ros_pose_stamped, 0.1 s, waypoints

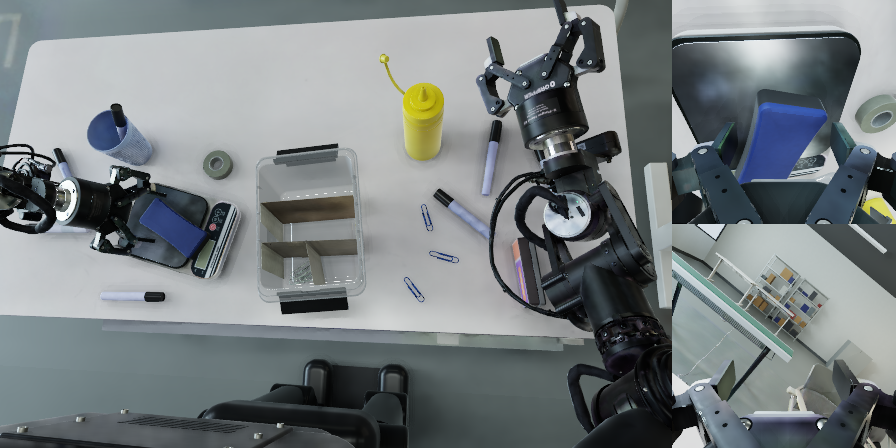R 586 -313 266, 97 22 6, 13 -77 62, 87. L 365 273 60, 10 -37 -92, 96 -21 19, 78. Camera 161 -193 851, 24 17 -95, 7 -98 -16
right_pose: {position: {x: 0.5855, y: -0.3131, z: 0.2658}, orientation: {x: 0.617, y: 0.297, z: 0.710, w: 0.164}}
right_gripper: {position: 0.0874}
left_pose: {position: {x: 0.3650, y: 0.2728, z: 0.0597}, orientation: {x: 0.775, y: 0.600, z: -0.076, w: 0.182}}
left_gripper: {position: 0.0784}

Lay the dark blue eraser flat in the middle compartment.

left_pose: {position: {x: 0.3663, y: 0.2718, z: 0.0590}, orientation: {x: 0.772, y: 0.604, z: -0.075, w: 0.186}}
left_gripper: {position: 0.0785}
